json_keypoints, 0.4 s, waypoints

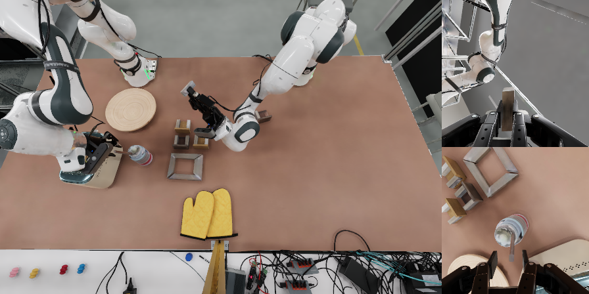R 579 -434 231, -21 12 -97, 79 -56 -24, 42. L 410 -94 406, -34 -58 74, 38 64 67, 17. Camera 828 28 931, -35 -1 -94, 0 100 -1
{"right": {"points": [604.9, -449.0, 347.3, 554.8, -416.9, 238.6, 604.1, -451.9, 223.4]}, "left": {"points": [451.2, -24.5, 317.7, 417.0, -82.4, 418.9, 403.0, -106.0, 393.8]}}

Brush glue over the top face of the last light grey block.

{"right": {"points": [605.5, -443.3, 322.3, 556.6, -408.7, 213.8, 605.5, -443.7, 198.3]}, "left": {"points": [450.7, -25.6, 317.2, 413.9, -88.4, 413.1, 406.2, -101.2, 399.6]}}
